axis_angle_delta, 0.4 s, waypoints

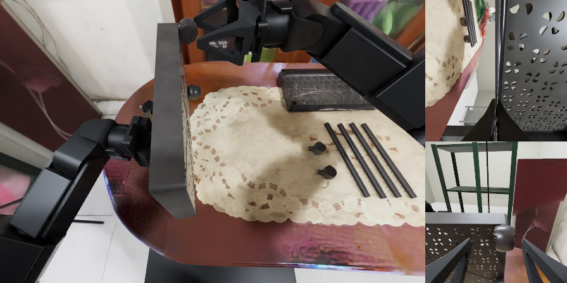R 534 45 307, -13 99 0, 99 13 -1, 62. L 399 92 152, -11 -99 -2, 0 -2 100, 2. Base. Camera 220 25 487, 50 1 -87, 1 -100 -1

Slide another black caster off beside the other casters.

right position: 0.5 2.2 -0.4; rotation: 0.43 -0.89 -0.14 1.1; gripper: 5.4
left rotation: 0.98 -0.06 0.17 0.1; gripper: 0.0
